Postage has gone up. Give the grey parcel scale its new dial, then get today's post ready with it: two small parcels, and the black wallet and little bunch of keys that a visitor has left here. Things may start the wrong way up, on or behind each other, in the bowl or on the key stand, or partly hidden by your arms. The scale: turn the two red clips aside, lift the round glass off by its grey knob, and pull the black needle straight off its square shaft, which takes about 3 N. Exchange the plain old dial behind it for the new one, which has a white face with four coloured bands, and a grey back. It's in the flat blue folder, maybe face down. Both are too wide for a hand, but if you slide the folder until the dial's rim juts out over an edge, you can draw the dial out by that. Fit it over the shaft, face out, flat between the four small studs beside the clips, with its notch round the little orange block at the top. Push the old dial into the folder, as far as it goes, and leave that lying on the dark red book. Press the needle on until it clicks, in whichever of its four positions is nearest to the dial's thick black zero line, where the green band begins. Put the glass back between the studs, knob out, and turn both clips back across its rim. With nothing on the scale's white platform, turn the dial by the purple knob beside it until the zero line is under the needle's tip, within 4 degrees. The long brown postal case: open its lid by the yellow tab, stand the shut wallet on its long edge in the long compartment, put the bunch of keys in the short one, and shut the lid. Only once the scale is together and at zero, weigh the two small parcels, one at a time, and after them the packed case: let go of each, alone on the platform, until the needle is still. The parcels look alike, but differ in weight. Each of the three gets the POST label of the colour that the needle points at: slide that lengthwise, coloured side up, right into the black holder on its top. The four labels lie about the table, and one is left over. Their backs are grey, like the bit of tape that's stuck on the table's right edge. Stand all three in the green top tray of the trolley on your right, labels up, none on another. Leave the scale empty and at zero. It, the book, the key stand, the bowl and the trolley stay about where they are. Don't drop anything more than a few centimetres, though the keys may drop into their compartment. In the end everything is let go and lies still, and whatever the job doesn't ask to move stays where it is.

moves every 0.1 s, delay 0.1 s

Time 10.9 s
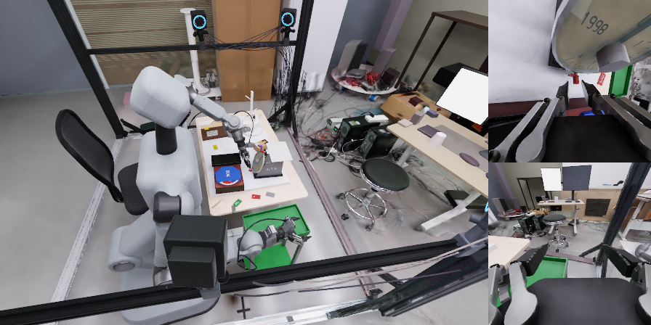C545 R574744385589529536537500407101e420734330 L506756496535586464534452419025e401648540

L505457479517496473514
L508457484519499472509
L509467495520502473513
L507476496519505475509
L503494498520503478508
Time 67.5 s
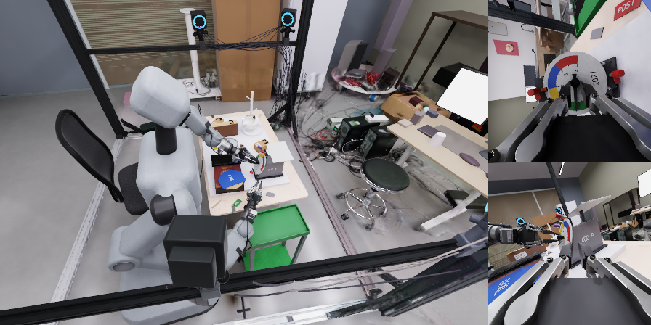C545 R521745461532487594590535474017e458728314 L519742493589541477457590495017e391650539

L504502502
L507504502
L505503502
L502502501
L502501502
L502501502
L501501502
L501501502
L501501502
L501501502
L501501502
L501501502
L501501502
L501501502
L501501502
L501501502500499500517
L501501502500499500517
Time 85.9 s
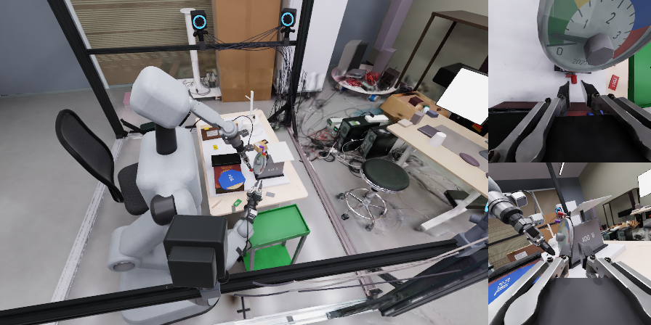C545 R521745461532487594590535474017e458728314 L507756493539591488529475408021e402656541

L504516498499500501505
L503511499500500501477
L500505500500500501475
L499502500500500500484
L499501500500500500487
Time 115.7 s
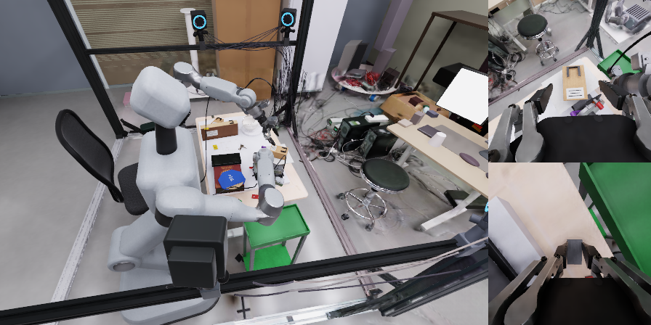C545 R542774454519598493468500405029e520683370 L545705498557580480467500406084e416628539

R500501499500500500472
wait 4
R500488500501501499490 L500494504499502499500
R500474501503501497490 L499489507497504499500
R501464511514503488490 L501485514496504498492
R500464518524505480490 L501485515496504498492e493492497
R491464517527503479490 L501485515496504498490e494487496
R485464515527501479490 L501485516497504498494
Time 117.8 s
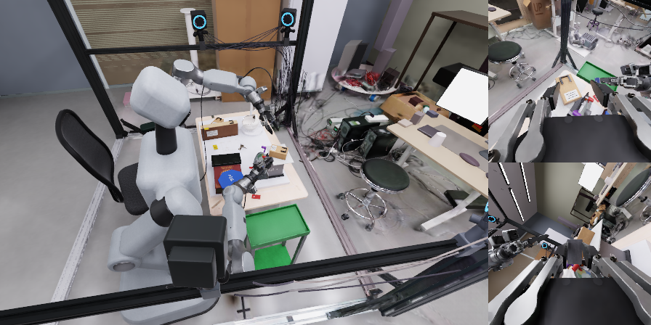C545 R535713472563490577542588477029e490719326 L541692502551562440436481426057e415625538

R506471511515484475490e490511510 L495502492494507498493
R507472512515483475490e494513523 L495502492494507498495
R511474509515483476490 L493501492493507499494
R513476511513482476490 L491501492492506499500
R513476509511483479490 L490500493492505498500
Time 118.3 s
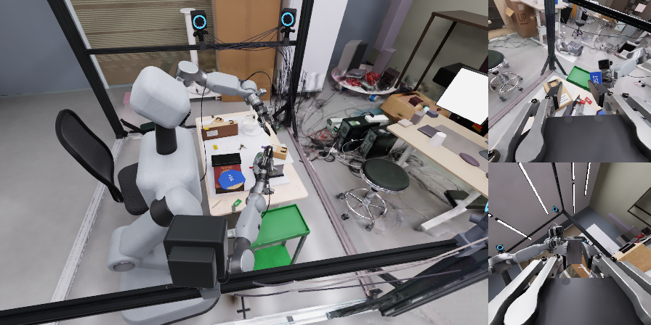C545 R533696478519445582577560522029e490721334 L538693496544552427426475438048e419627538

R513479508509485482490 L488499494492505498500
R511486506507489487490 L488498495492504498500
R511489505505493490490 L488497495491504498500
R508496503502497495490 L488499493491504498500e496516504
R507498502 L489502492492503497500e496516504
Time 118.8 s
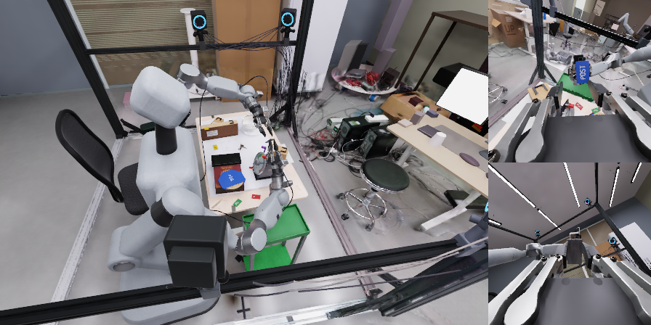C545 R535687481485433573581534548029e500716353 L531691492538538416420468449047e419631539

R503500500 L493502495495502498500
L497501497
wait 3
R501498501
hold
hold
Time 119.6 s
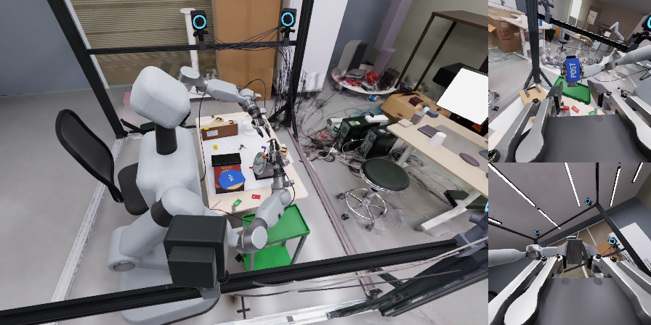C545 R536687481485434573581533547029e501715354 L528692490537533413418467453047e419634540

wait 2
L504503493501500501500
L508505485501501501500
L506505482
L504505487
L501504493500501501460
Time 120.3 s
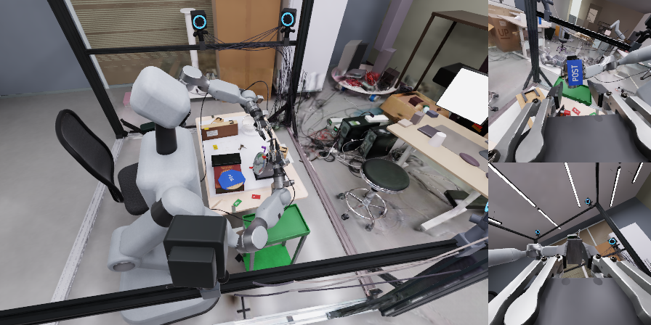C545 R536687481485433573581533547029e501715354 L531693486536534413418467453047e422633540

L500501497500501501460
L499500499500500500465e498503501
L500501500500500500472e497504501
L500501500500500500472
L500501500500500500472
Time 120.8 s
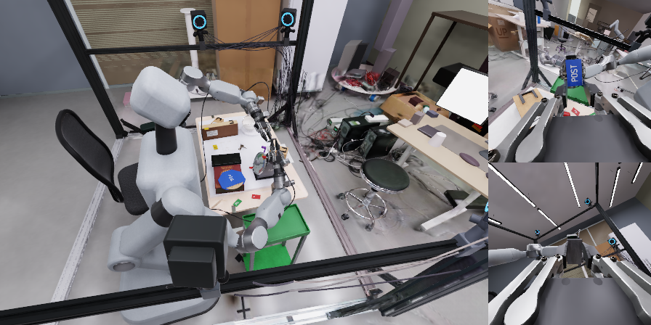C545 R536687481485433573581534547029e501715354 L531694485535534413418467454029e423633540

hold
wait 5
R499500500500500500516
R499500500500500500516
R499500500500500500514
R501501499
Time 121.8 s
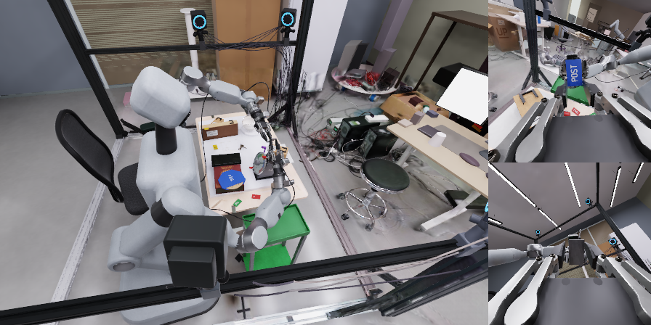C545 R536686482484433573581533548039e501715354 L531694485535534413418467454029e423634540

R502502499
R502502499
R503502499
R504512490
R504521481498501501500
R490534490487507504494 L505505506506497508490
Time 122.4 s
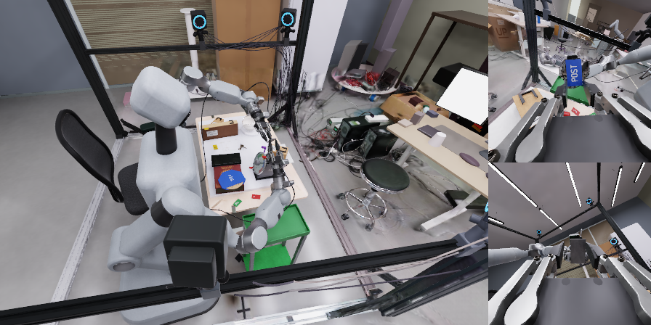C545 R535688479484433573581533548043e500715352 L531694485535534413418467454029e423633540

R471540503478512506494 L510510512511495515490
R450535512480512507489 L516515516519494518490
R447530519484512508492 L518524521525493521490
R449531521484512509489 L516527521530493518490e526470485
R452534519482513509492e474515488 L513528520532493514490e525469482
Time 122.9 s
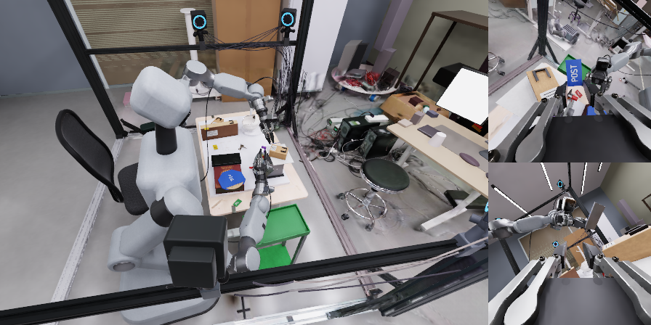C545 R522709485510462592584553513032e493718331 L537704492528568432435461434029e431622535

R452535515478511508489e478512489 L507522513531491512490
R452536512474508509492 L501518510531489511490
R456530503470504506491 L497510505525488510490
R458526498468501504495 L492506507523488510490e539429425
R467517495471501501500e505501513 L492504511518490508490e531449434
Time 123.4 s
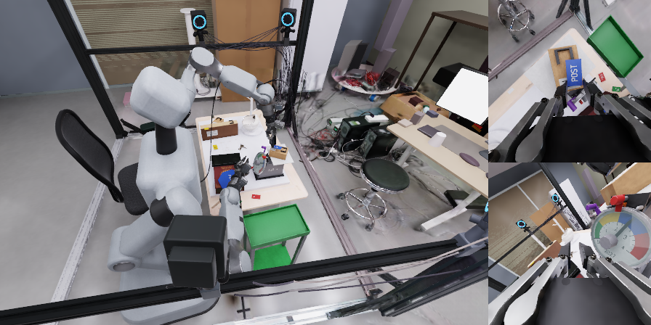C545 R500730490528513595575559470018e487722328 L541713498520596478458489410029e444601519

R471511497475501501500e501507524 L493502510514493506490
R479508498482501501500 L496502507507495503490
R485504499488501500500 L498500501e510488474
R495504499493501500500 L499500502e508490480
R498500501 L499499504
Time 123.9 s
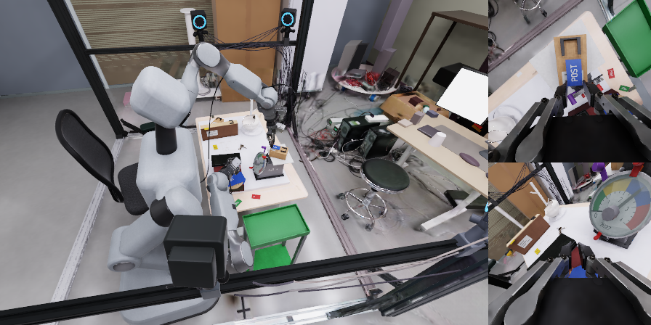C545 R489737488530546584574545449016e489723337 L539715499514599494467500406029e454587499

R503501499 L499499502
R503501499
R503501499
R503501499
R503501499
R502501499
hold
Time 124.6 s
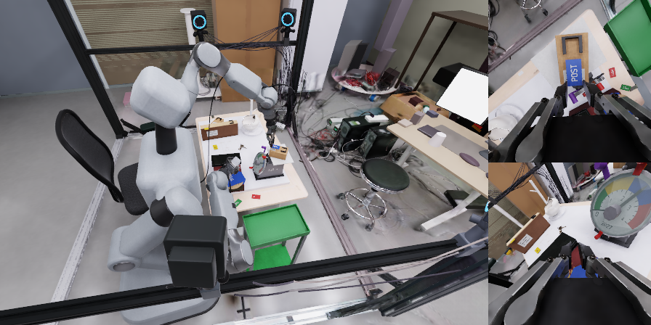C545 R489737488529547583574544449016e489724338 L538714500514599495467500406029e455586497

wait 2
L502506500500501501490
L504511500500501502490
L508510499e521502481
L510505497e519499477
L510502500
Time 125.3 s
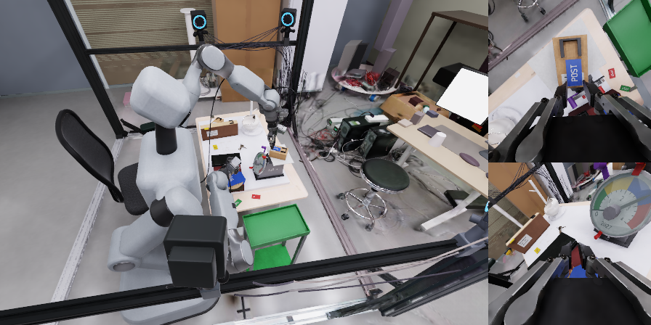C545 R489737488529547583574544449016e489724338 L540717499513599494466499406029e459587494

L510502501
L507501500
L503500499
hold
hold
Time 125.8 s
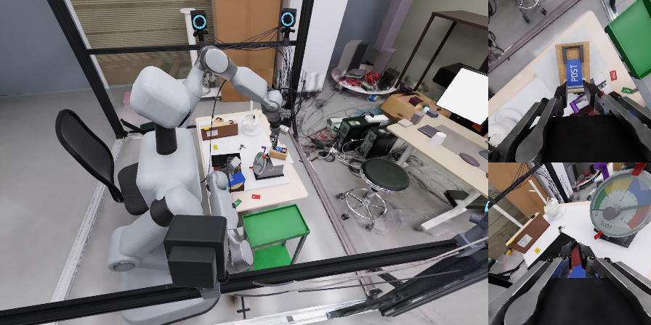C545 R489737488529547583574544449016e489724338 L543718499513599495466500406029e462587490

L505501498499500498509
L509502497499499497500
L509503497498499497500
L509503497498500497500
L510502497499499496500e504501497
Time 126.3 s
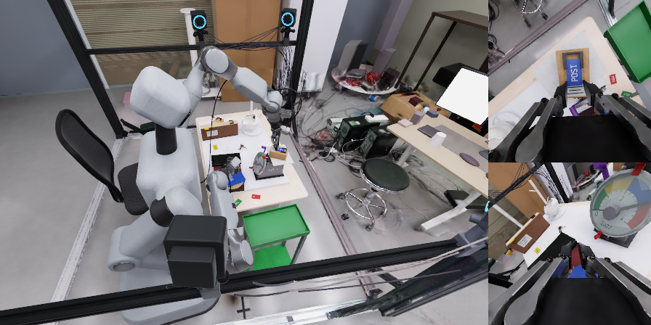C545 R489737488529547583574544449016e489724338 L545718498516599494466499406029e463588491

L510502497499499496500e504500496
L504502500
L501502501
hold
hold
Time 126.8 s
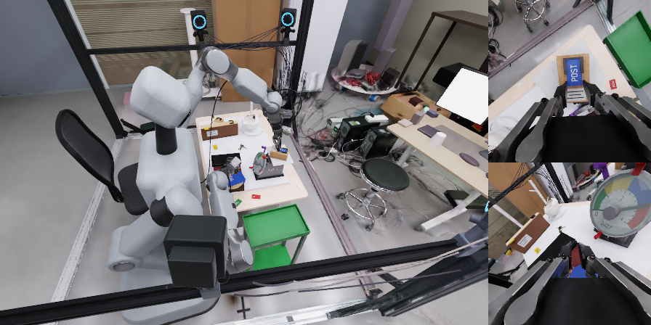C545 R489737488529547583574544449016e489724338 L549718496520598492467499406029e464588490

hold
hold
hold
hold
hold
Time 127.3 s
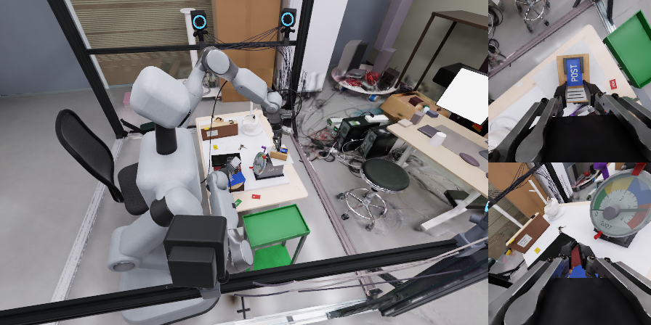C545 R489737488530547583574544449016e489724338 L549719496520598492467499406029e464588490

hold
hold
L500500501500500500514
L500499501500500500512
L500499500500500500509
hold
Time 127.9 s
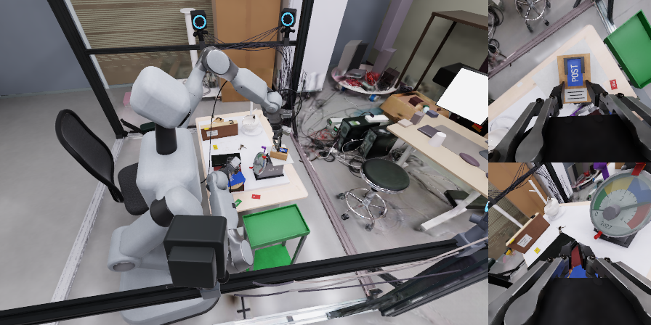C545 R489737488530547583574544449016e489724338 L549719497520598492467499406040e464588490

hold
hold
hold
L500494500500500500526
L500489500500500500526
L503498499500501499535
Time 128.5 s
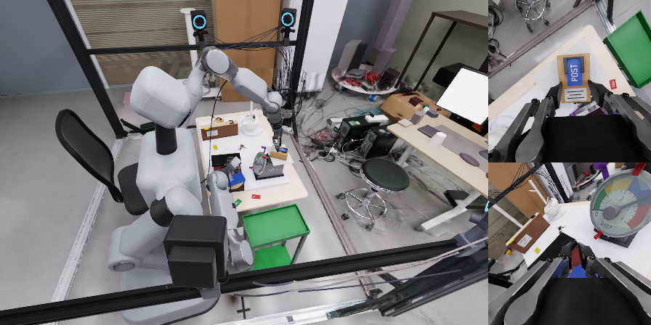C545 R489737488530547583574544449016e489724338 L549718497520598492467499405055e464588490

L505509499500501498521
L502519499500501499513
L500522498
L498515497499500501460
L499506497499500501460
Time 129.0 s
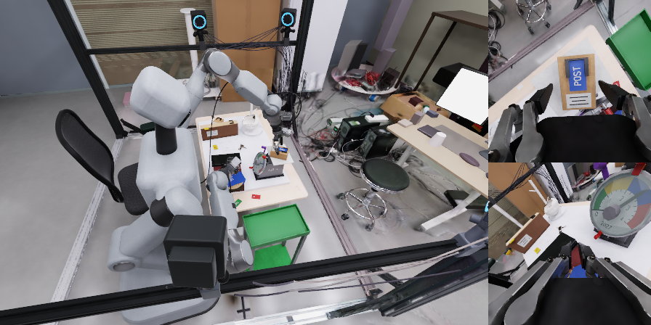C545 R489737488530547583574544449016e489724338 L550722497522597493466500406083e465590491

L500501498500500500460
L500501499500500500460
L500501498500500500460
L500500498500501500460
hold
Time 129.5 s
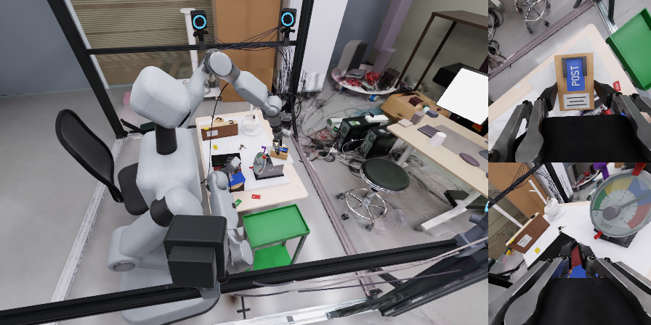C545 R489737488530547583574544449016e489724338 L550723497521597492467500406064e466591491

hold
hold
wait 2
L500487499
L500475499
L500467486500498498490
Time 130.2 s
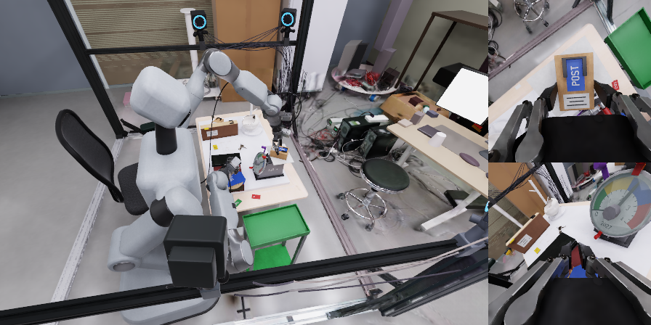C545 R489737488530547583574544449016e489724338 L549721496521598492466499406064e465589490

L500466473500496497490
L496478451500497497490
L495490439500497497490
L491502432500497499490e497492485
L492507435e501498494
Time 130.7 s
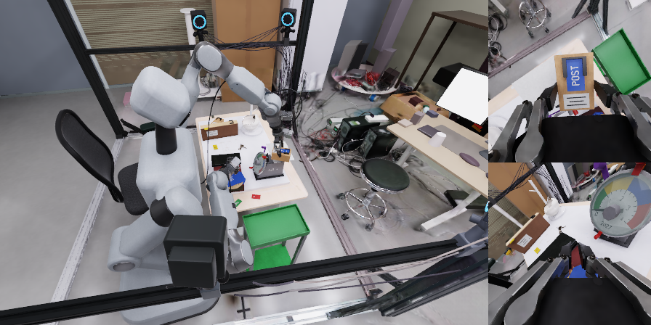C545 R489737488530547583574544449016e489724338 L549711476526596494473501404064e459581481

L491514434499498500490
L490521435499497500490
L487528440500497500490e521513498
L486532444500496500490e529537541
L484537442497494501490
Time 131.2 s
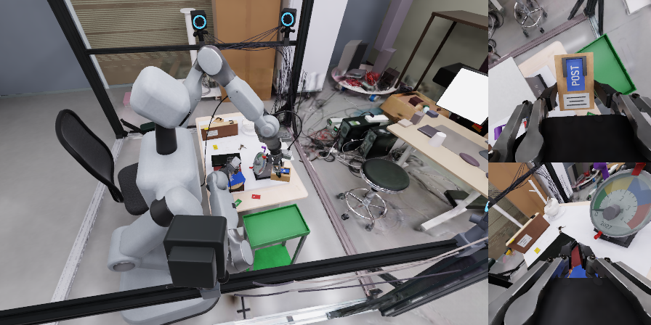C545 R489737488530547583574544449016e489724338 L545720447528596497480503402064e466586477

L482540439496494502490
L479543439495492502490
L478543441495491501490
L477544447497489502490e538570487
L476546450498488503490e535567476
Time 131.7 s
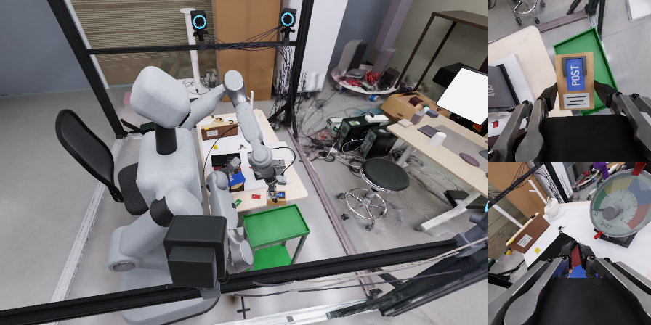C545 R489737488530547583574544449016e489724338 L537740422528596499496500400064e486622495

L479545450498487503490
L480544452499485503490
L483540458500486503490e517566465
L485538462500487504490e510567470
L490535476499491503490
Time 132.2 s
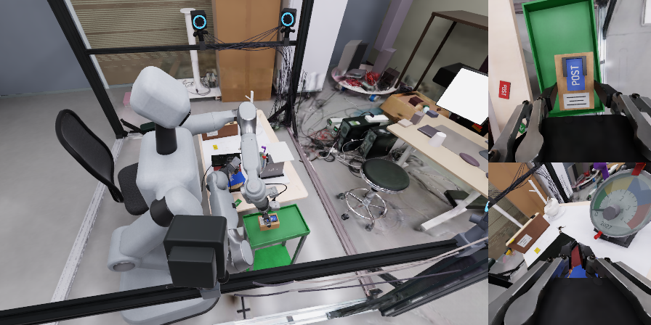C545 R489737488530547583574544449016e489724338 L528761400524597505520500402064e499652480

L496531489499497502490
L501522501e494536505
L501515502e492538508
L497508500499498501514
L499502500499499500514
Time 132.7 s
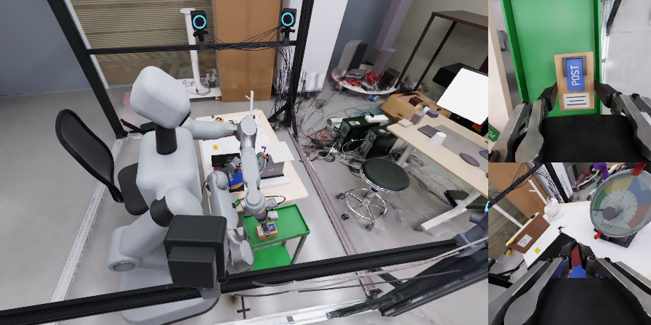C545 R489737488530547583574544449016e489724338 L526773395522597505525500403064e498670476

L501499501500500500513
L500501501500500500505
L500501501
hold
L499501502
L499501502
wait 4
L498487500
L497473500
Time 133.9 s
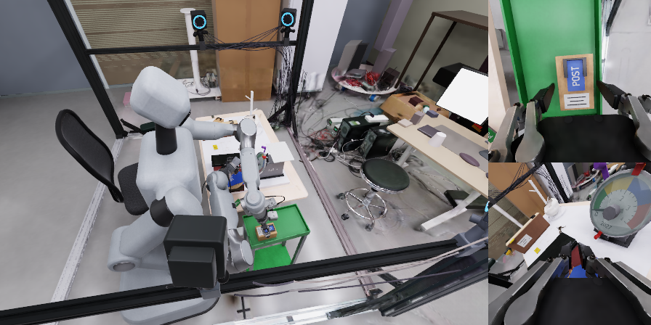C545 R489737488530547583574544449016e489724338 L527773395522597505525499403077e498671477

L498458506501500499500e497493514
L497453515501501497500e495490522
L493453527501502496500
L491453538502503494500
L492455545503503493500
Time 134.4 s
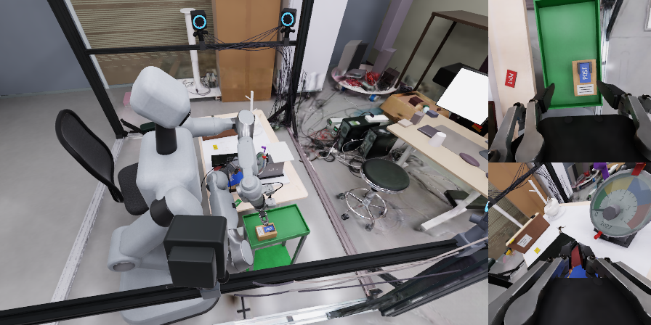C545 R489737488530547583574544449016e489724338 L524753405526596507524501403077e495664487

L493458547503503494500
L494462551503502494500
L494465553503502494500e469459544
L494470555503501495500e463460544
L496473559503500495500
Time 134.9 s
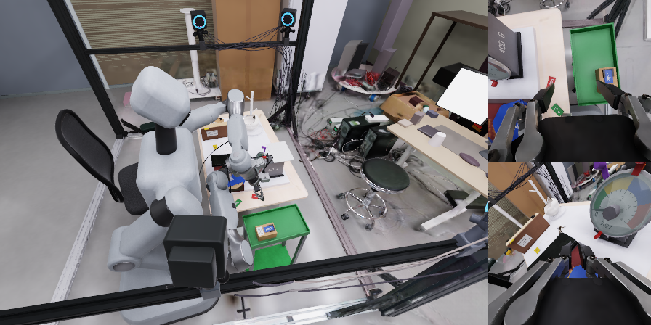C545 R489737488530547583574544449016e489724338 L521735430536593511521503402077e483649510

L495480561503499496500
L495484561503499496500
L495489561502497497500
L494492562502496498500e437492534
L493495563502494498505e437496528
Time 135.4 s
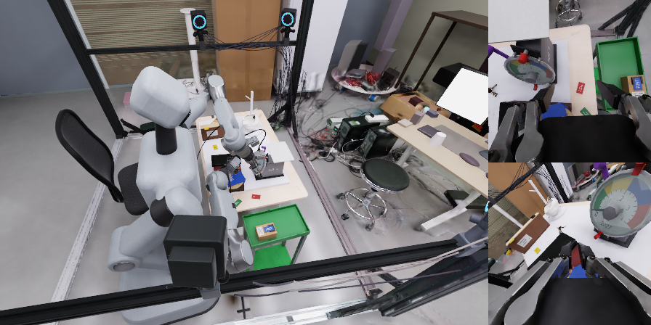C545 R489737488530547583574544449016e489724338 L519726461541590516524506403077e456641531

L492496564502493498505
L490498563502492498500
L490499562502491498500
L487500561502491499500
L486500562501490499500
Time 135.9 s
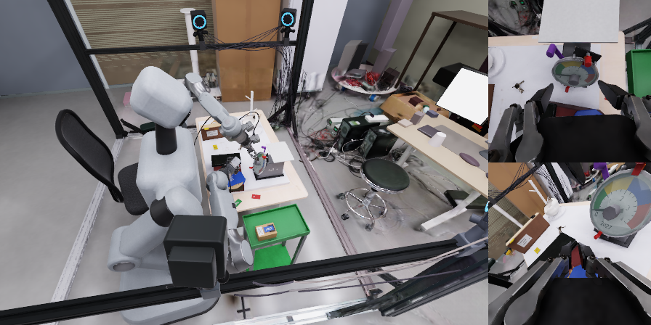C545 R489737488530547583574544449016e489724338 L514725492542587525536509407082e424644541

L484500563501488498500
L483499563502487497500
L480499561502487498500
L478498560502487498500
L476497560502486497500
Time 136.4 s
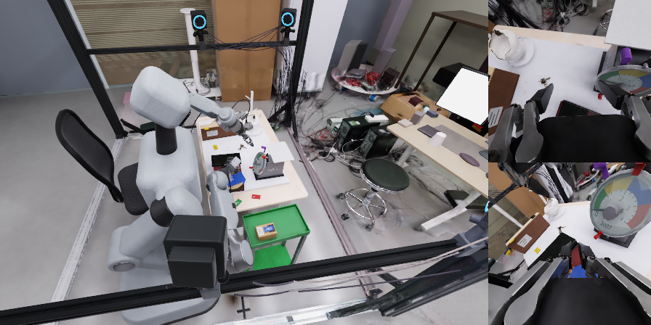C545 R489737488530547583574544449016e489724338 L505725523539585536554510417082e398651540

L475497559502486497500
L473496559502486497500
L472495559502486497500e466495486
L470495558502486496505e468488486
L466496558503486497505
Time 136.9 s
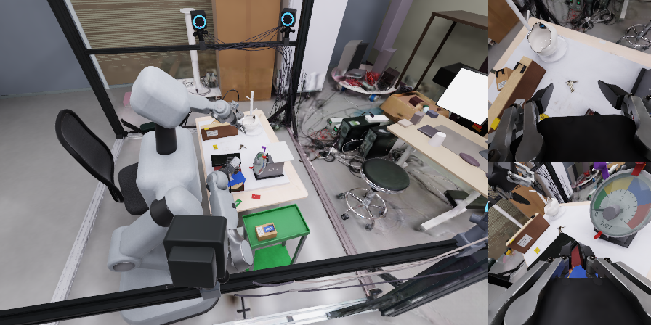C545 R489737488530547583574544449016e489724338 L494724549534582546571509430082e379655534

L463498557502486497500
L464499555502487497500
L461501555501487497500e479488486
L460505553501487497500e482483487
L458507554501488498500
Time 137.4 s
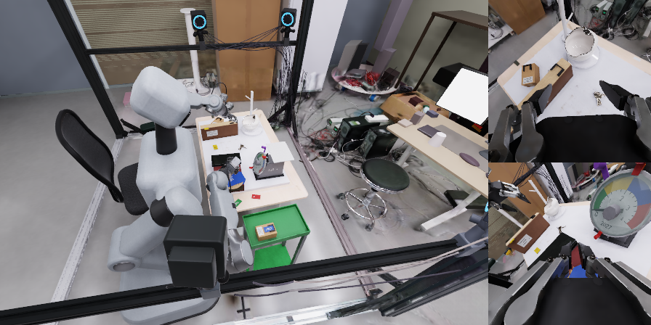C545 R489737488530547583574544449016e489724338 L475723578527578556587505450086e365651526

L458511551500489498500
L457518550500490498500
L456524547499492498500e495486494
L457533542498494499500e500484498
L457537541498495501500
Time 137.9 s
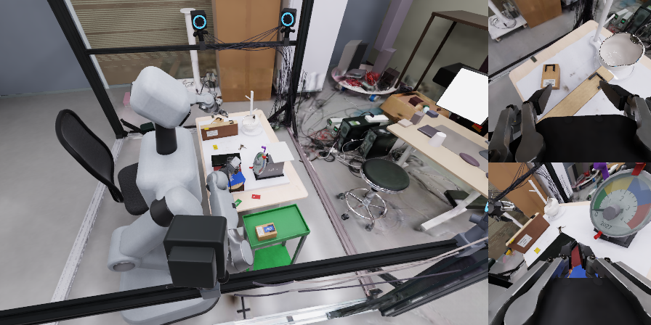C545 R489737488530547583574544449016e489724338 L457731602523577559593500463086e360646522

L465539532497497502500
L473538525497499501500
L481530517
L483523513498499502500e510495507
L493511506e508495505
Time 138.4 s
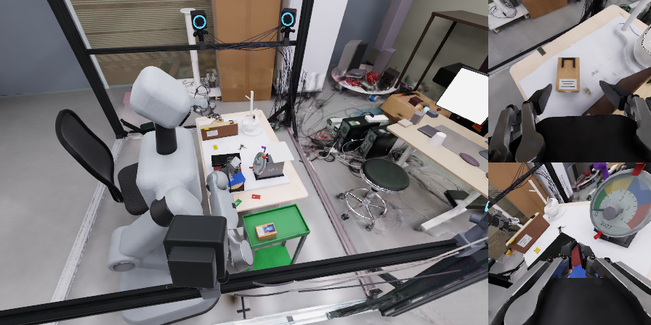C545 R489737488530547583574544449016e489724338 L443748614521580557594499466086e363644524

L498503503
hold
hold
hold
hold
hold
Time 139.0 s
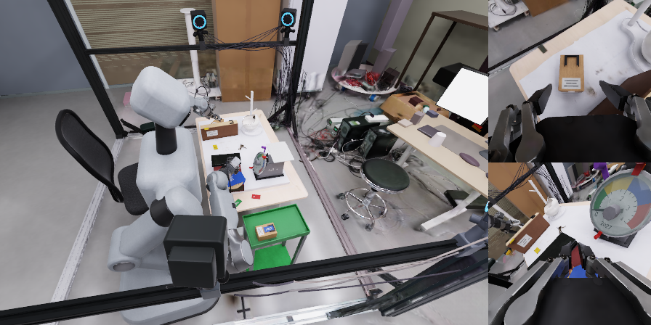C545 R489737488530547583574544449016e489724338 L442750615520580556594500466086e365643525

hold
L500507505500502500500
L500515510500504500500
L497521513500505501500
L496522514500505501500
L498521515500503501500
L499521516
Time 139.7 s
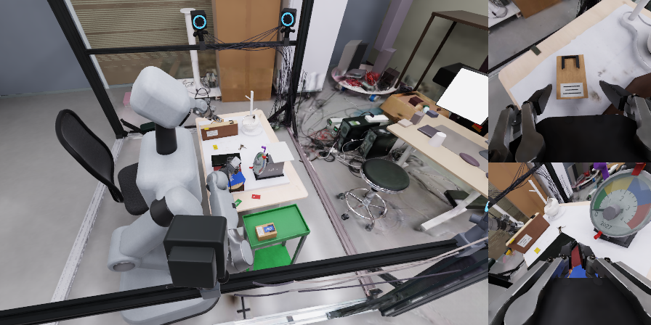C545 R489737488530547583574544449016e489724338 L443757620525580554591499459086e370644529

L501517512
L499513508
L498507504500501501460
L498503501500501501460
L498501500500500501460
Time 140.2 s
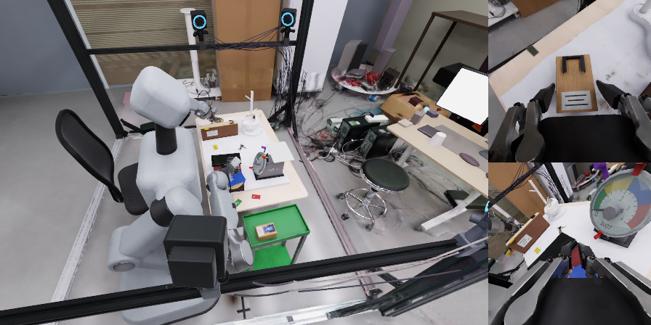C545 R489737488530547583574544449016e489724338 L444763625525580554591500458070e376646532

L499501499500500501460
L499501499500500500460
L499501499500500500460
L499501499
L499501499
L499501499
L499501499
L499501499
L499501499
L499501499
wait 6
L499487499
L500474498
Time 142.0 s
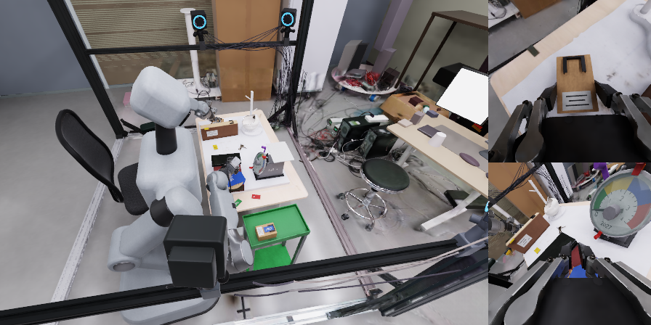C545 R489737488530547583574544449016e489724338 L444763625525580555591500458064e376646532

L508452495500504498490
L517438490501508497490
L520432485501509496490
L523434481501510496490e481475482
L526435478501511496490e487468483
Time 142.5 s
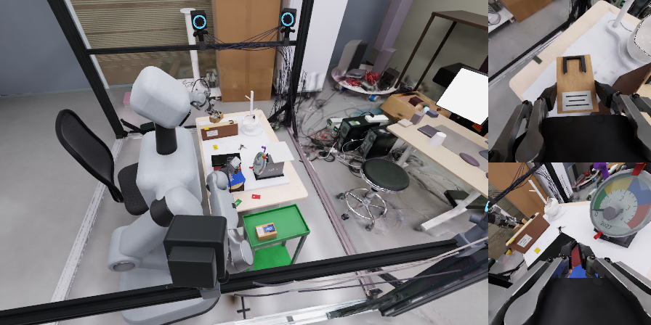C545 R489737488530547583574544449016e489724338 L446741617530582549586499449064e363641524

L523438474502512498490
L526441470502513498490
L529444468502513498490e494468484
L533448464502514497490e500461485
L532453462503515499490
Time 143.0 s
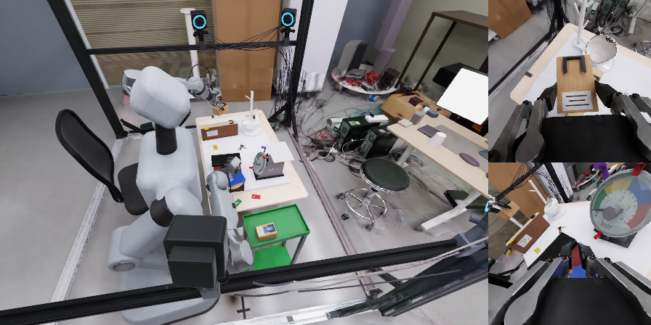C545 R489737488530547583574544449016e489724338 L456716604541581543575497434064e357629516

L535461458503515499490
L539464455503516499490e506470489
L541470452502516499490e513463491
L540476453502516500490
L542483450502516500490
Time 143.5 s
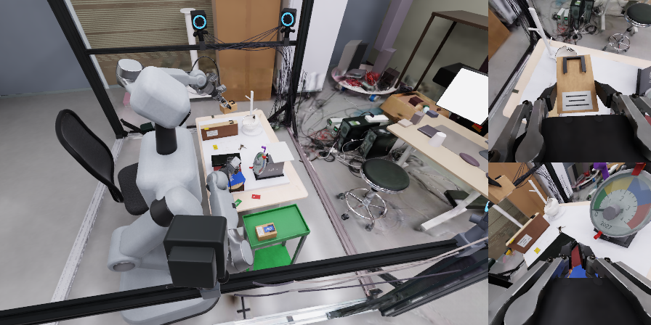C545 R489737488530547583574544449016e489724338 L473698579552579531553499415064e360614510

L544485450502516500490e519477501
L546489449501516500490e527472503
L544493451502515501490
L546496450501515501490
L548498448500516501490e533487514
